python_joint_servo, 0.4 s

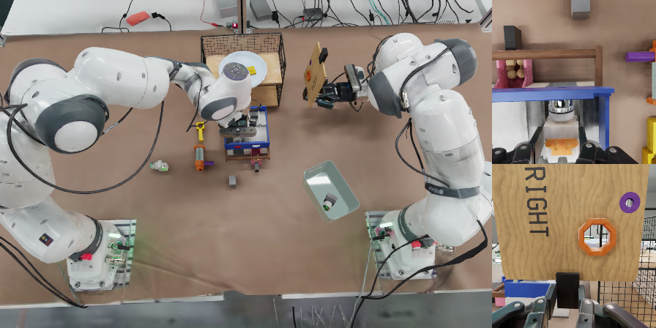R joints 39 48 -41 -120 107 65 -156, 500 -237 137, -3 100 0, 100 3 0, 26. L joints -39 28 -15 -112 11 139 120, 375 36 81, 0 1 -100, -1 100 1, 37. Camera -185 17 1055, 40 -1 -91, -4 -100 -1
right.servo_j([0.683, 0.838, -0.708, -2.087, 1.861, 1.130, -2.716])
right.gripper.move(0.026)
left.servo_j([-0.681, 0.491, -0.253, -1.947, 0.192, 2.426, 2.089])
left.gripper.move(0.037)

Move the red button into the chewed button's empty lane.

right.gripper.move(0.000)
left.servo_j([-0.654, 0.449, -0.277, -1.915, 0.163, 2.361, 2.152])
left.gripper.move(0.000)
